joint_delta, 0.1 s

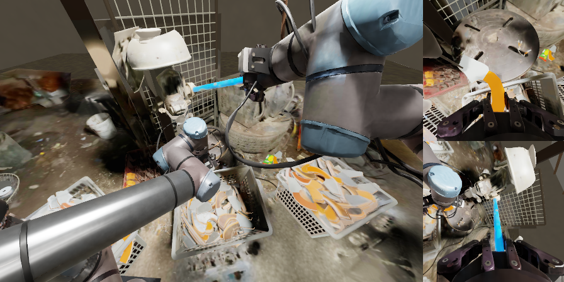R joints 93 -108 98 -139 -75 -268, 517 -73 852, 80 30 -51, 54 1 84, 31. L joints 47 -88 114 -126 -79 137, 498 89 449, 25 2 -97, 2 -100 -2, 35. Camera 76 5 1016, 72 5 -69, 5 -100 -3

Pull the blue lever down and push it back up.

R479475587388534519501 L500500500500500500465
